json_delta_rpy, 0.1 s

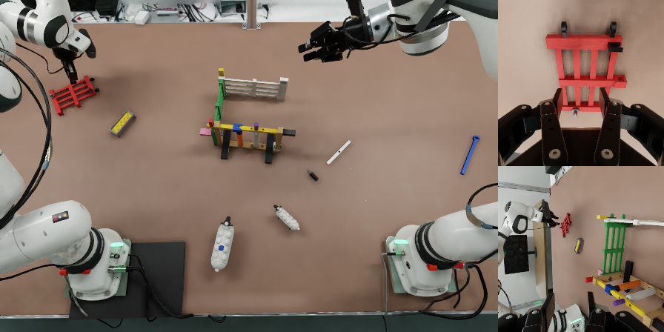R 501 -134 377, -1 87 -49, 1 -49 -87, 41. L 649 722 82, -18 31 -93, -88 -48 0, 48. Camera -85 30 1055, 34 0 -94, -1 -100 0

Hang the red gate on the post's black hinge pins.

{"left": {"position": {"x": -0.3, "y": -0.4, "z": 0.0}, "grip": 0.55}}
